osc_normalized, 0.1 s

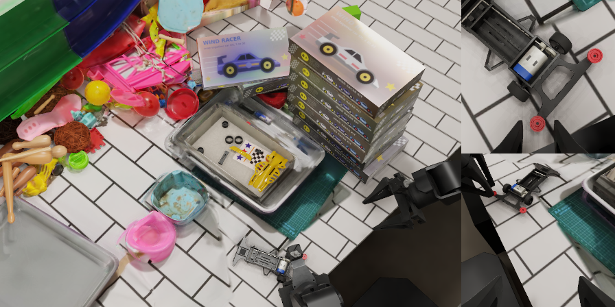R 263 -78 108, 41 71 -57, 87 -50 0, 59. L 274 137 34, 44 -20 -88, -40 -92 0, 24. Camera 122 459 1151, 38 -34 -86, -67 -74 0

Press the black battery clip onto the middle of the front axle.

[0.000, 0.000, 0.000, 0.000, 0.000, 0.000, -0.20, 0.006, -0.002, 0.070, 0.010, 0.024, -0.007, 0.49]
